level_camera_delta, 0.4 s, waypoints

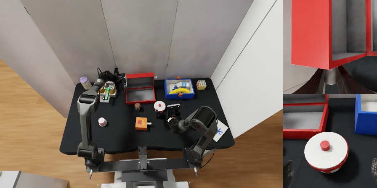R 139 950 492, -21 53 82, 98 8 20, 99. L -176 918 745, 34 80 50, 7 50 -86, 16. Camera 1042, -2 83 55, 100 3 0

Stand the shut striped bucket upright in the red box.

R492511495506492491501 L500500500500500500484
